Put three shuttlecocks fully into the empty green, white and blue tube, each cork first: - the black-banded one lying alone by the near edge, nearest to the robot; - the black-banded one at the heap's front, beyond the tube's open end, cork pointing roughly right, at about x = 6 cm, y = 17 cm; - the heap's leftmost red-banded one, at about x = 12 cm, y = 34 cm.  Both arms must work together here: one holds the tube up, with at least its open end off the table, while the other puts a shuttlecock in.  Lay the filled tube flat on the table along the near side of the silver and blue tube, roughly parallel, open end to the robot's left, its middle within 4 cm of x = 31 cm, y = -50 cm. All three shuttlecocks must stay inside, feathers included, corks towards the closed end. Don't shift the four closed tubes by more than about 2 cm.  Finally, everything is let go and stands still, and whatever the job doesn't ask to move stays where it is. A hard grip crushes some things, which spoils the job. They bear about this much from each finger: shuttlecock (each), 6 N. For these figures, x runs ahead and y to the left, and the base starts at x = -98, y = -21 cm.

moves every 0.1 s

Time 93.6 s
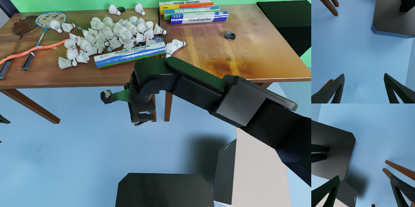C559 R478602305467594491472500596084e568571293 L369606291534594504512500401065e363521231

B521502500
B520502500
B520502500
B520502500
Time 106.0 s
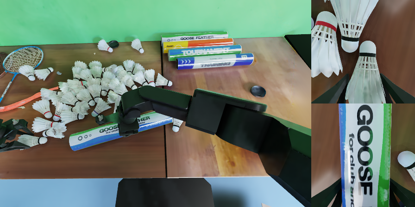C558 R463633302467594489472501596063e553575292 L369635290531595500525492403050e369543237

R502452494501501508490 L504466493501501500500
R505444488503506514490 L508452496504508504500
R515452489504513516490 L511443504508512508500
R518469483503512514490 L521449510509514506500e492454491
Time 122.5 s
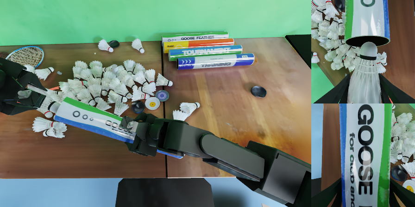C558 R476603288424559529526486596064e587594258 L425569298504596529466528410045e366521240

L518508499e502503511
L518509498e502502512
L514505500
L514503502502502500500
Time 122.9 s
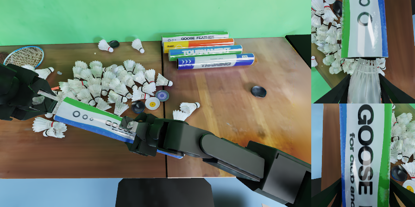C558 R476603288424559529526486596064e587594258 L429573296505596527466527410045e366521242

L514504501
L514503501501503499500
L513503501
L512503501e502499509
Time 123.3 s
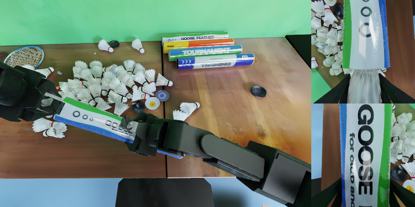C558 R476603288424559529526486596064e587594258 L432575296505596527466527410045e367523245

L509502501502502499527e501497507
L505498502502502500527
L503498502502501501517
L504498502
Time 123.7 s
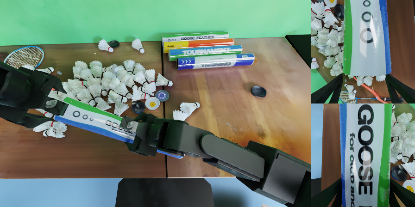C558 R476603288424559529526486596064e587594258 L433575296505596528466528410071e367522246

L504499501
L504499501
L503499502
L503499501
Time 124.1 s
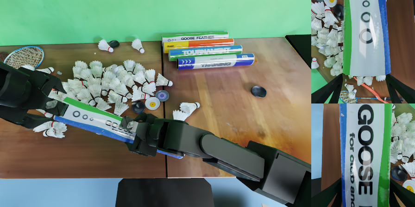C558 R476603288424559529526486596064e587594258 L433575296505596528465528411071e367522246

L503499501
L502500501
hold
hold
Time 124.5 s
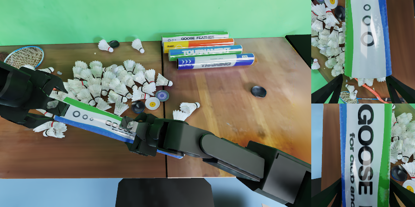C558 R476603288424559529526486596064e587594258 L434575296505596529465529411071e367523246

hold
hold
hold
hold
L488496503499502499500
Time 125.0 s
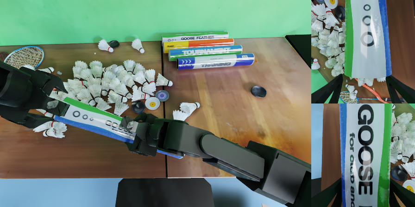C558 R476603288424559529526486596064e587594258 L435575295507596527463528412071e367522246

L476492507498505498500
L455494519498504499488
L441498526498503500488
L442511526497502499493
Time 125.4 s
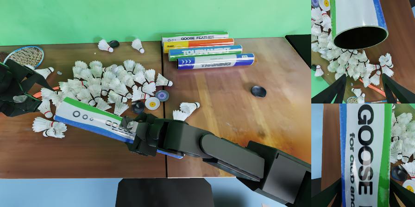C558 R476603288424559529526486596064e587594258 L420575302511597523450525417059e366521242

L449522522495503497500
L462527520494505494500e500494500
L464526518495510496500e499476506
L454531511492510499500
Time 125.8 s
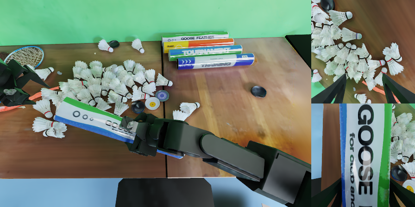C558 R476603288424559529526486596064e587594258 L407586312520597516440525424059e366523243

L446534507490505501500
L447534513493504501500
L449533515494504500500
L451533518494504500500
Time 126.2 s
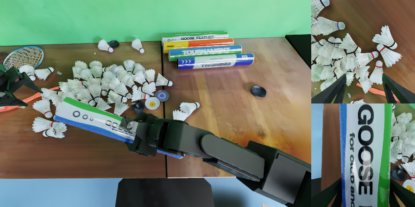C558 R476603288424559529526486596064e587594258 L390598317521598505431518430059e368522248

L452534518494504500500
L450533519495503501500
L448533518495503501500
L453528515495502501500
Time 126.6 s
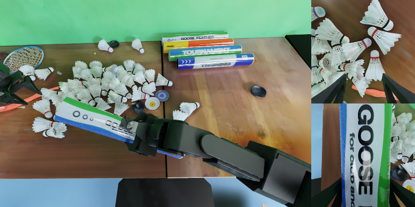C558 R476603288424559529526486596064e587594258 L376611325523597495422516439059e372528259

L458524512496500501500
L467516508497499502500
L472512504497498502500
L483505501
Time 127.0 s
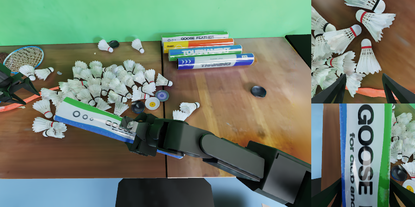C558 R476603288424559529526486596064e587594258 L367617329523597491421513441059e377533267

L489502499500497502500
L493500498
L494499497
L494499497
